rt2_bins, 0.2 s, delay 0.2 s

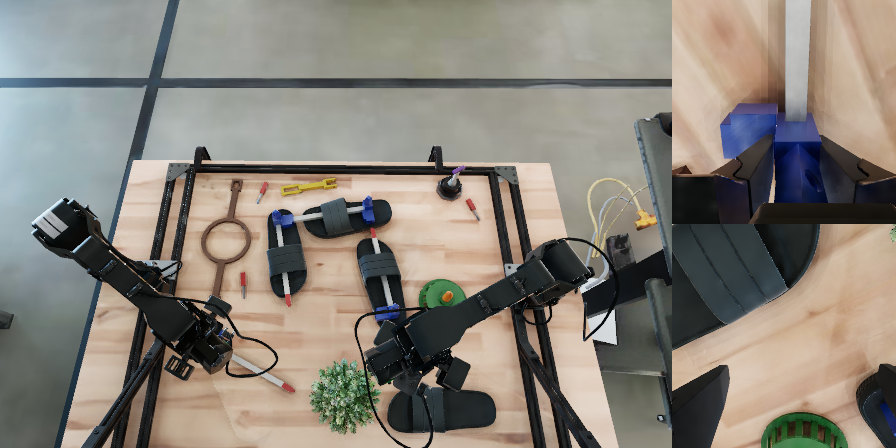R -173 -157 134, -7 -12 -99, 50 86 -14, 78. L -120 313 34, 1 2 -100, -89 45 0, 22. Camera -294 14 1054, 43 0 -90, 1 -100 0

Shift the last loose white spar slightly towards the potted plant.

0 108 123 123 133 134 162 1 128 128 128 128 128 128 255
